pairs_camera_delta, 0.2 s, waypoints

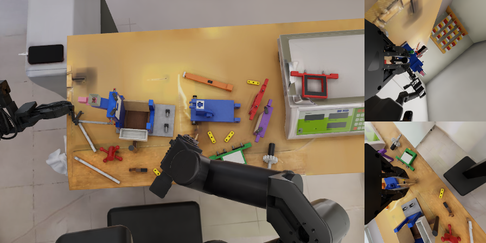R 26 87 1013, 14 1 99, -83 -55 12, 30. L -375 -45 1033, 98 -16 -14, -4 51 -86, 21. Camera 1113, 0 -21 -98

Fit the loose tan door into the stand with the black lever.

R: position x=-2 y=+12 z=+10 rotation rx=+0.0 ry=-0.3 rz=-3.5 grip=+1 | L: position x=+0 y=+0 z=-2 rotation rx=+0.1 ry=+0.4 rz=-0.1 grip=-21
